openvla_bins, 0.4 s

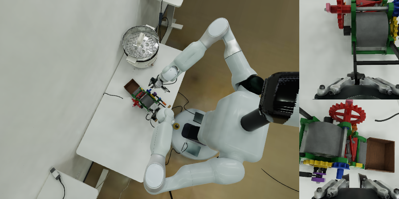R -1 -102 1239, -44 23 87, -72 -67 -19, 19. L 33 113 1203, -20 5 98, 72 -67 18, 6. Camera 1336, 0 -23 -97

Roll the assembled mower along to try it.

150 141 124 95 131 176 54 128 128 128 128 128 128 0
